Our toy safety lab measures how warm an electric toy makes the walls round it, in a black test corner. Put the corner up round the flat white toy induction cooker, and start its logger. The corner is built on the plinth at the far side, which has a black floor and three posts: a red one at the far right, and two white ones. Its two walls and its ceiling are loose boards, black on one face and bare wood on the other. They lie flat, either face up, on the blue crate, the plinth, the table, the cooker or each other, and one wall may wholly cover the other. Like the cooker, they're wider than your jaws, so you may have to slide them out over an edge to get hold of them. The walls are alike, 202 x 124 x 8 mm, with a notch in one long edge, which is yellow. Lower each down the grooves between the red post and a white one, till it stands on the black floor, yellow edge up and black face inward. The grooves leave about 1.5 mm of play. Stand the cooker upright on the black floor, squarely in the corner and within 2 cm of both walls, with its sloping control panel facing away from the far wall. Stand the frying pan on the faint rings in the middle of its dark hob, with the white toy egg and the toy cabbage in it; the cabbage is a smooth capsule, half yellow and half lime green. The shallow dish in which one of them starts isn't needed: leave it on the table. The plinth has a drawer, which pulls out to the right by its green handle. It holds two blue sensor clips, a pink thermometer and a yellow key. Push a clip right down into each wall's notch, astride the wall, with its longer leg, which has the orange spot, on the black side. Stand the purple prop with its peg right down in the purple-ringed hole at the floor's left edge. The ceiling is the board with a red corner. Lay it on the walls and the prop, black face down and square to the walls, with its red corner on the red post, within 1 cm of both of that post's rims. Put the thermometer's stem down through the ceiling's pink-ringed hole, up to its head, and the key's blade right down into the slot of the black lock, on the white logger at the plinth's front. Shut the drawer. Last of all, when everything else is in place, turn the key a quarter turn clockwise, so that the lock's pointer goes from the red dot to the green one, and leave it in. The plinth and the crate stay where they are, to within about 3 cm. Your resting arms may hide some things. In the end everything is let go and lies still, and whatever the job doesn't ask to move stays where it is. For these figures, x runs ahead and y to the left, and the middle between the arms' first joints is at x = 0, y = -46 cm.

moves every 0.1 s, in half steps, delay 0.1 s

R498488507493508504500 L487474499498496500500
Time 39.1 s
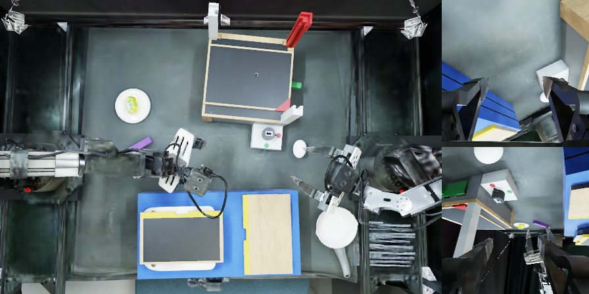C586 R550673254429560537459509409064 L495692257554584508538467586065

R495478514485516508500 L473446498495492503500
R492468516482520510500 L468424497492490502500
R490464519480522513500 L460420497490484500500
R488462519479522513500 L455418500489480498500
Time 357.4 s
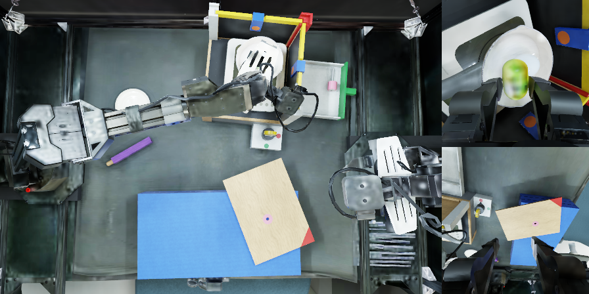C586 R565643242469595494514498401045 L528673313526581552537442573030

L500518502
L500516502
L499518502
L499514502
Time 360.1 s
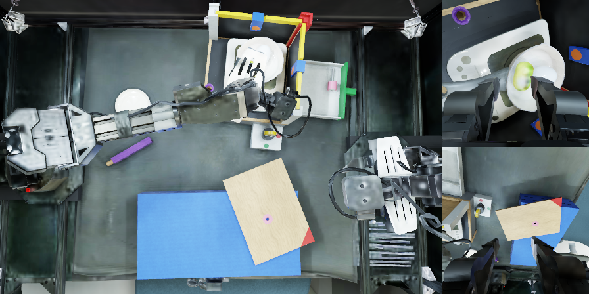C586 R565643242469595494514498401045 L518671305515587547531450581036

L435522495487474507505
L431526494487472507505
L433524493487474507500
L432522490487476507500
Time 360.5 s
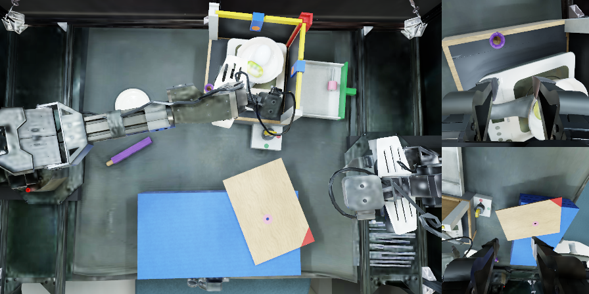C586 R565643242469595494514498401045 L507678302502591540521460589040

L427524487486474510500
L431522486487474507500
L430522484488474509500
L429524480488474509500
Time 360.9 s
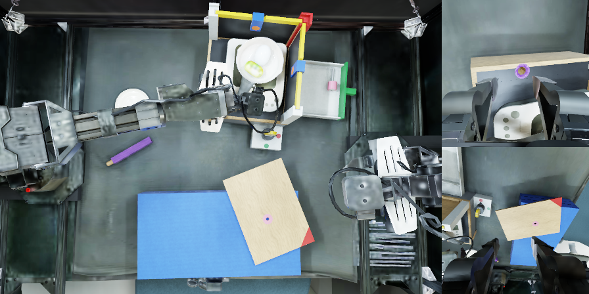C586 R565643242469595494514498401045 L496684298491595531509469595041

L432522481488476509500
L431520479488476509500
L428518476486474511500
L433518477488474511500
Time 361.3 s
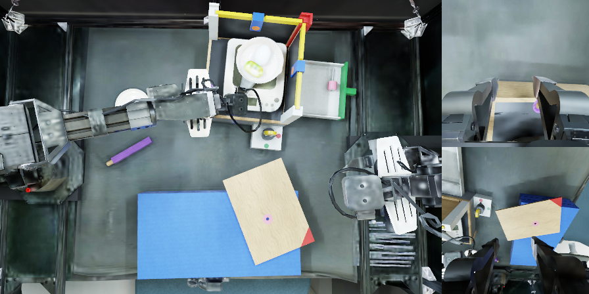C586 R565643242469595494514498401045 L484690292481596521497478597041

L432518473486474511500
L431518469484474512500
L436516472486476511500
L437514468486476511500
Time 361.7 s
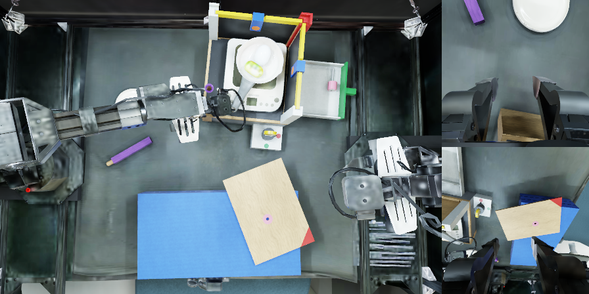C586 R565643242469595494514498401045 L473694286471595509483486598041

L433514462485474514500
L441512467487476513500
L440512465487476513500
L442514463487476513500
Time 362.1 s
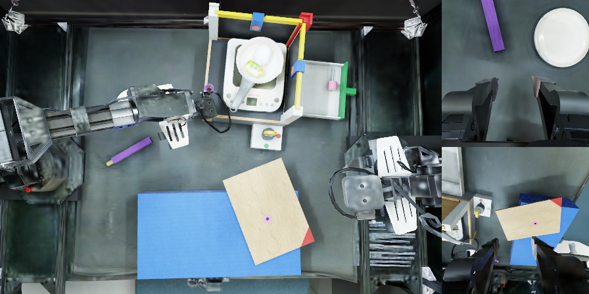C586 R565643242469595494514498401045 L463697278464593496470493595041

L447514465486476511500
L465508482491484506500
L474512488493488506500
L476516487493490506500
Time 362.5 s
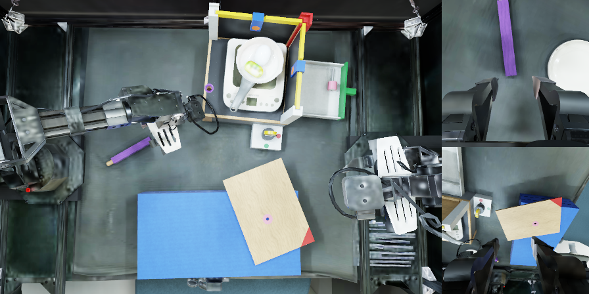C586 R565643242469595494514498401045 L456699272460590485460497591041

L478520487493490506500
L479520491495492505500
L482518494495492505500
L482518494495494505500
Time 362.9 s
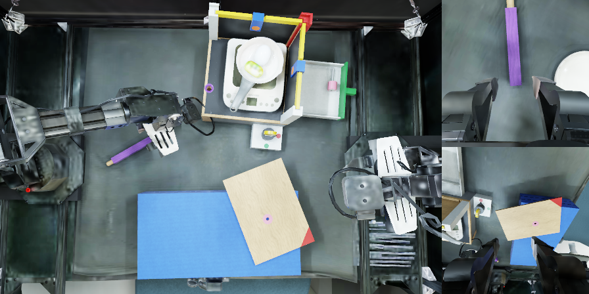C586 R565643242469595494514498401045 L454701269459589480455500590041

L483518496497494505500
L483520496498494507500
L482518494496494507500
L485516497496496507500
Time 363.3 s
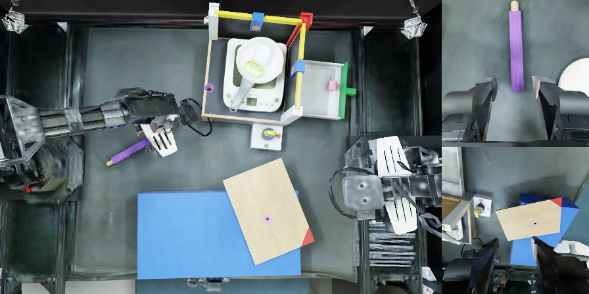C586 R565643242469595494514498401045 L452703268459588477453501588041

L488514501498496507500
L488512503499498504500
L488510503
L491508504
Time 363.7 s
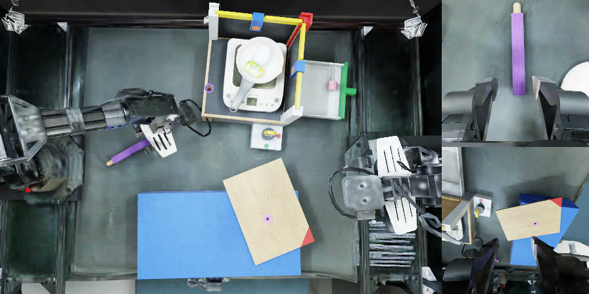C586 R565643242469595494514498401045 L451704267458588476452501588041

L491508504
L493506504
L495504503
L496504501
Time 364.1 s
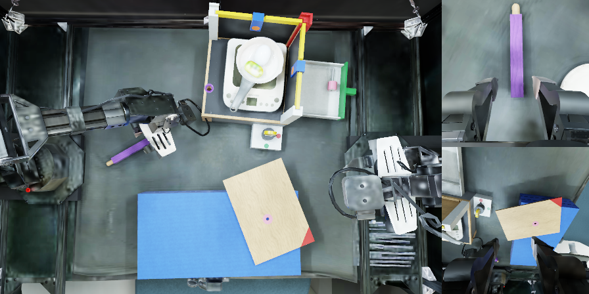C586 R565643242469595494514498401045 L451705267458587475451501587041

hold
hold
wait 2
L502514500
L502526500
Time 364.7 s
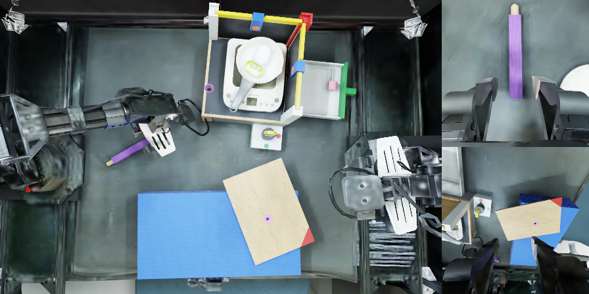C586 R565643242469595494514498401045 L450705267457587475451500587041

L500536500
L500538500
L500530500
L500524500
